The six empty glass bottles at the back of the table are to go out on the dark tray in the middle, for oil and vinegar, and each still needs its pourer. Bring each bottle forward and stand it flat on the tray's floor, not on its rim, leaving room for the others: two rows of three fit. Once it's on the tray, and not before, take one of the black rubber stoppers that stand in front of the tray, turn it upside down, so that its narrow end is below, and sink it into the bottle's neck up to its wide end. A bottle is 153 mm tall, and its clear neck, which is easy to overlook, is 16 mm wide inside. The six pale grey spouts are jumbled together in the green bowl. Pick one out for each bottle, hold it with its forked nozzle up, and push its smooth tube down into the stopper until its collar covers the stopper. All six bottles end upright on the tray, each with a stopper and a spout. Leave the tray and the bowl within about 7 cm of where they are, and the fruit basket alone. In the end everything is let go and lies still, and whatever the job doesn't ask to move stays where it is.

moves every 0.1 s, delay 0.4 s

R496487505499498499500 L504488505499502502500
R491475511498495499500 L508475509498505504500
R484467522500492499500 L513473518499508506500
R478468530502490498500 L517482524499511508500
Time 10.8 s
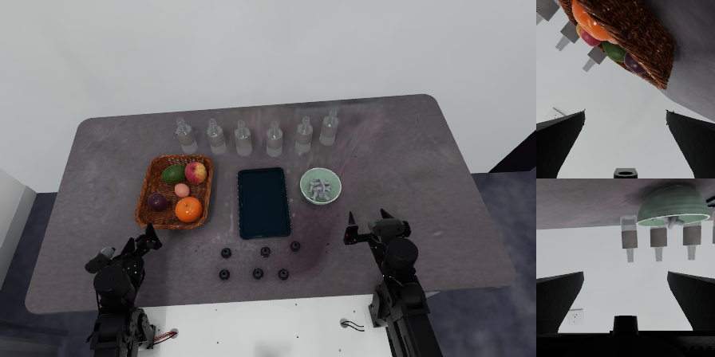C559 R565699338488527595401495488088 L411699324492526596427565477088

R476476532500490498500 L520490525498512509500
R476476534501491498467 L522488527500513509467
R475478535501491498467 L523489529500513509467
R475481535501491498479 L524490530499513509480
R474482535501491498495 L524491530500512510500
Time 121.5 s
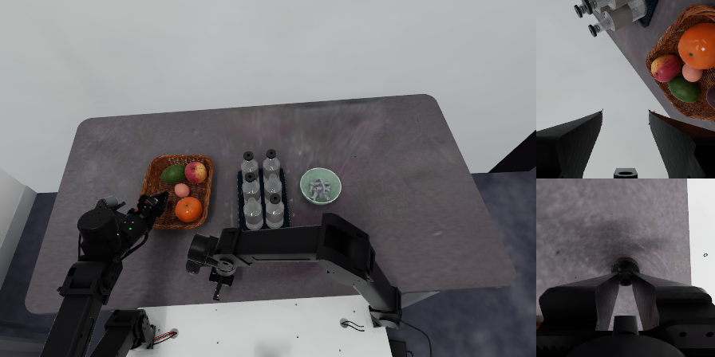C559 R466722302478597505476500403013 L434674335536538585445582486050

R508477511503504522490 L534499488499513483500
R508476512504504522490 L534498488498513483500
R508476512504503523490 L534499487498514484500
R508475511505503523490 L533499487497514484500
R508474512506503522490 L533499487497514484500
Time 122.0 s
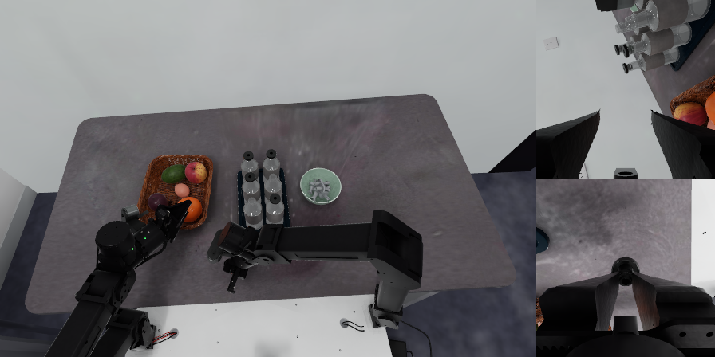C559 R472713306452587509471494405013 L449675330559524577466594497056

R509473512507503522490 L533498488496515485500
R510474512507503522490 L533497488496515485500
R510474511508503522490 L531496491496514488500
R510473511509503522490 L529497494497512490500
R511472512510503521490 L517496497498507494500
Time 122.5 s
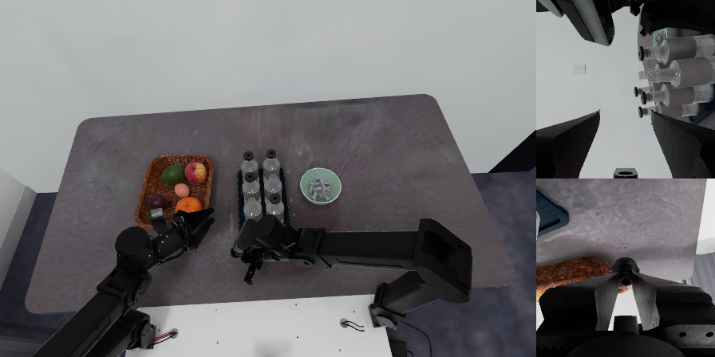C559 R477703312428567518467490406013 L465677325578510561488599498056

R512471512510503521490 L507495498500503496500
R512471511511502521490 L502496499
R512470511512502520490
R512469511513502520490
R513469511514503519490
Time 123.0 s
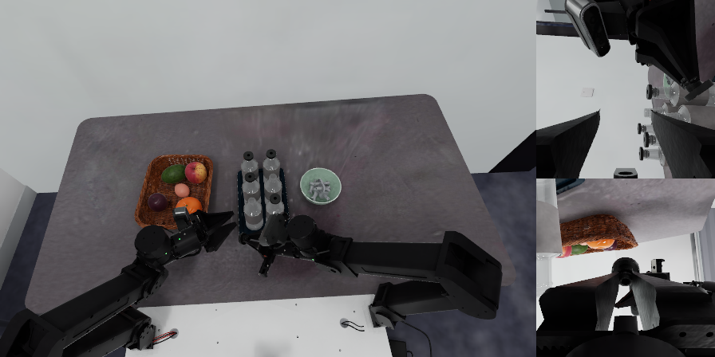C559 R483694317413539529465490407013 L477677323588501548502600494056

R513471510514503518490
R512471510515503518490
R503476509512501514490
R494480508509499510490
R494487504505499505490
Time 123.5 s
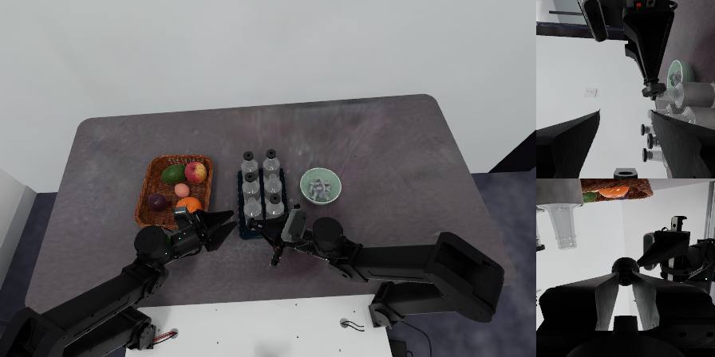C559 R489684324408508538462494408013 L477676323588500547503600495056

R499492501503499503490
R501495499 L509499504
R501496499 L516499508
R501497499 L515499509
R502497499 L512498509
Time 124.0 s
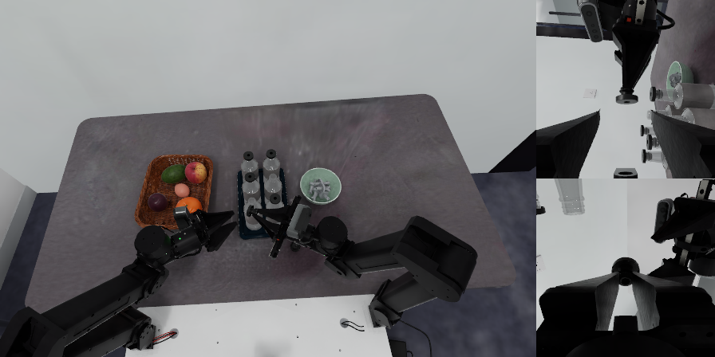C559 R488677328409489539461499408013 L477676323588500547503600494056

R501498499 L510498507
L509498507
L507499506
L504499504
L504499504
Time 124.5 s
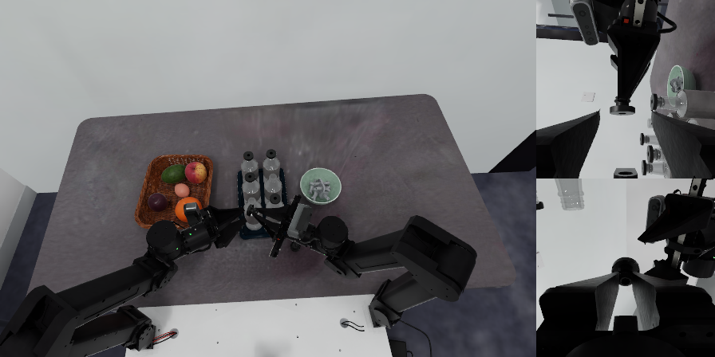C559 R488676328408488538461500408013 L483677326589500545503600494056

L505500505
L506499505
L505499504
L503499503
L501500503
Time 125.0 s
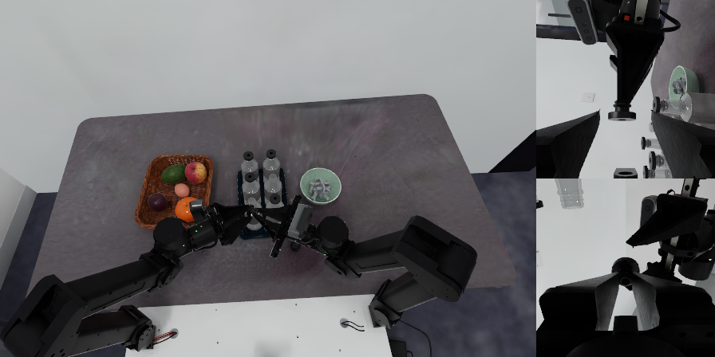C559 R488676328408487538462500408013 L487677328589500546503600494056

L500500502500499500460
L499499502500499500460
L499499502500499500460
R500498500 L499502502499499501473
L499502502499499501473
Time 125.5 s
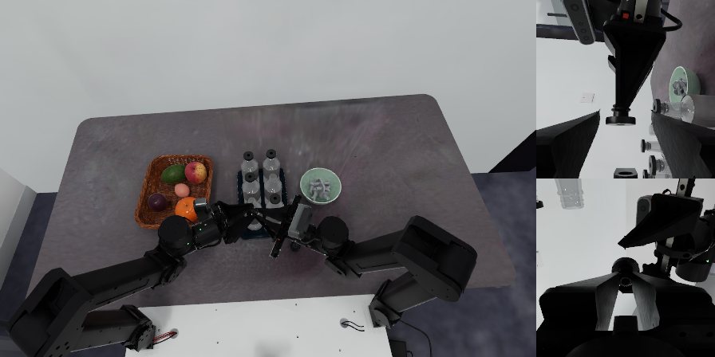C559 R488676328408487538462500408013 L488677329589500546503600494049

L499502502500499501473
L499502501
L499502501
L499502501
hold
